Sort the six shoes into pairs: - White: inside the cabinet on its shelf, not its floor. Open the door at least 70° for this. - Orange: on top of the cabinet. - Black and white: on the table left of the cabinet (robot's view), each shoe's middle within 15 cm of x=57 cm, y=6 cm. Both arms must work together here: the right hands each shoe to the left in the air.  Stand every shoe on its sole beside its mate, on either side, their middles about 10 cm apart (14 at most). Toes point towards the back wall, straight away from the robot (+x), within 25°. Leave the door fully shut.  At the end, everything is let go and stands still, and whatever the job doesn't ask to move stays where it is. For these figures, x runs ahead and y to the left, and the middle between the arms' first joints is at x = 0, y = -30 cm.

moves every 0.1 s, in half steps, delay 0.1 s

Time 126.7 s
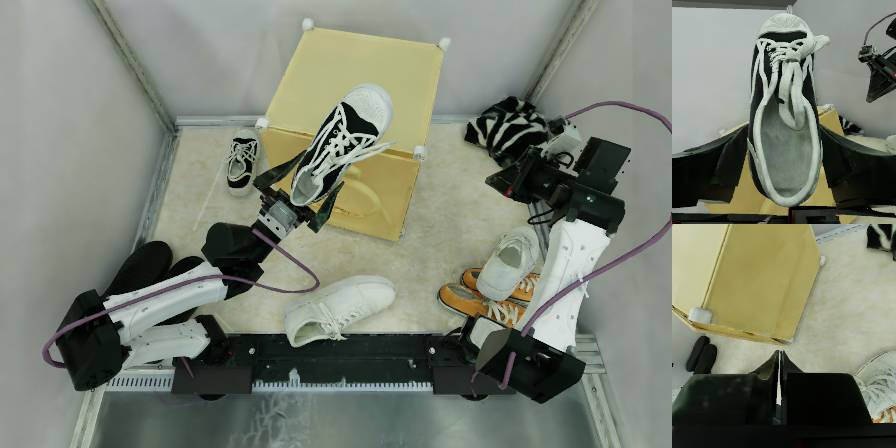C561 R575653365462544581586549514000 L489628354564443551576536446081

R555508543523504466500 L438514555488478500490
R555510539516510469500 L452518546487482502490
R555510541518510469500 L450520545485482501490
R555512543518510471500 L448522547484482501490
R554516547520506469500 L434522556482476498490
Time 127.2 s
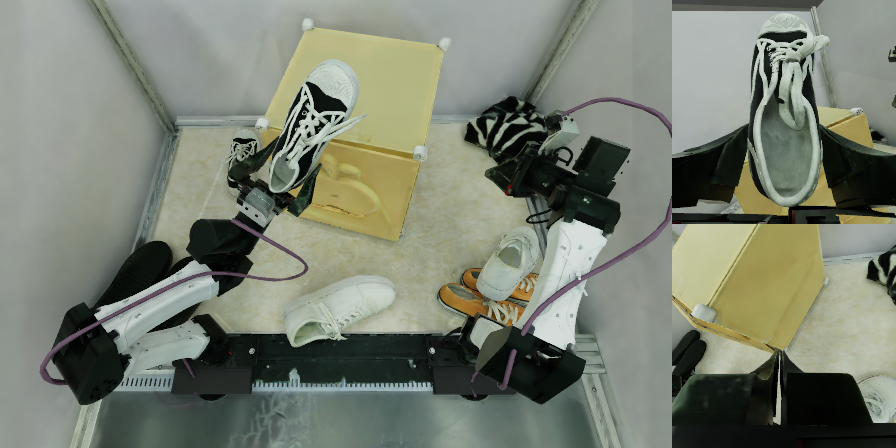C561 R574652368456535583587539530000 L477624360554439558584531455081

R554514545516510472500 L443524552482480500490
R552514547518510473500 L443524550482480498490
R552516549516510472500 L441526552480478498490
R549518550516508472500 L428526557480474498490
R552518547513512476500 L441528550480478498490
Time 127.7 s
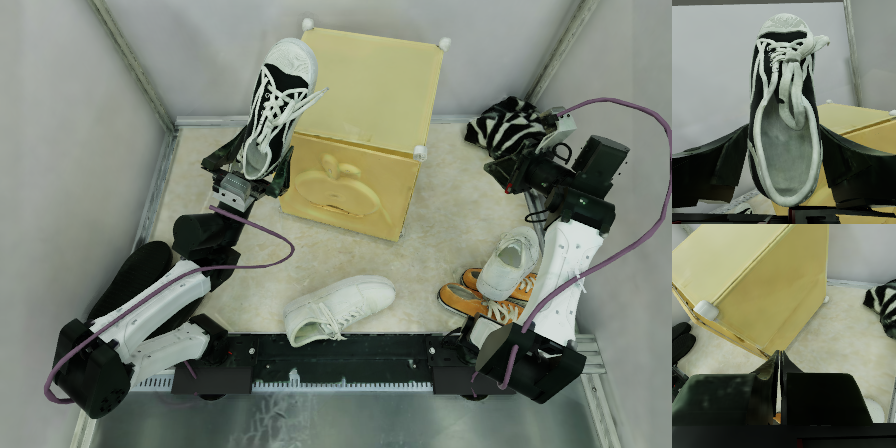C561 R574650371450527582586527543000 L463622367541437566591526468081

R552522545509516477500 L437532549480478498490
R551524541506518481500 L437536551478480498490
R551526543504520480500 L426540557476476497490
R553528541501520484500 L441540552476480499490
R554530537497524485500 L447548553474484499490
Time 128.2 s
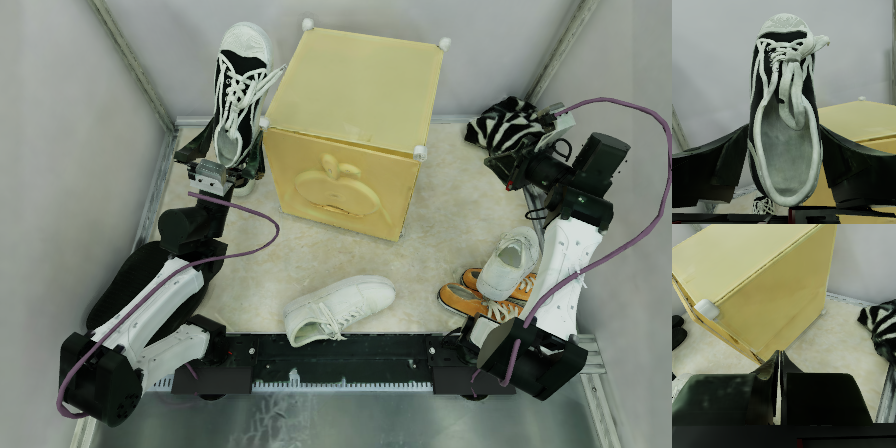C561 R574649373446522581584519551000 L447622374525438575597519483081

R555530533494528489500 L448558557471484500490
R557530530492530488500 L436568567467482500490
R557528530492532488500 L449566561469486502490
R555528529492530490500 L456578567465488501490
R555530529492530490500 L458586569463490501490
